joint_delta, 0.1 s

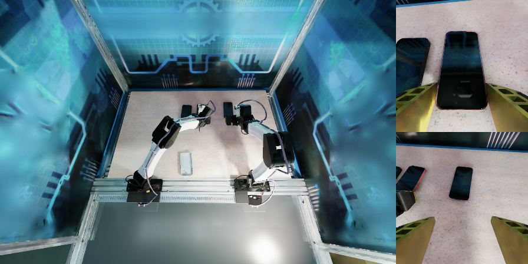R joints 9 91 49 -3 0 1, 412 -246 96, 69 11 -72, 14 -99 -1, 92. L joints -42 137 97 -13 -28 -29, 476 -22 18, 70 -1 -71, -5 -100 -4, 74. Camera -191 -5 972, 50 1 -87, 0 -100 -1

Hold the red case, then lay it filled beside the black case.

R500500500500500500501 L513509519487505494458
